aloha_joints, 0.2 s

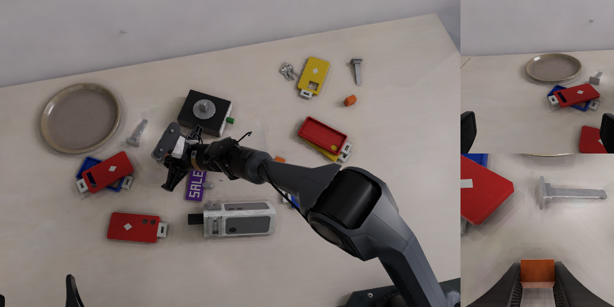R joints 30 138 -91 -90 -14 78, 442 102 26, 43 63 -65, 82 -57 -1, 23. L joints 6 1 1 -9 18 14, 179 316 192, 97 8 -23, 5 -99 -10, 100. Camera 116 11 764, 37 -8 -92, -21 -98 0
[0.100, 0.025, 0.022, -0.151, 0.313, 0.247, 1.00, 0.516, 2.416, -1.587, -1.565, -0.240, 1.366, 0.23]

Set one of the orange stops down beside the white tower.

[0.100, 0.025, 0.022, -0.151, 0.313, 0.247, 1.00, 0.533, 2.369, -1.578, -1.668, -0.222, 1.475, 0.00]
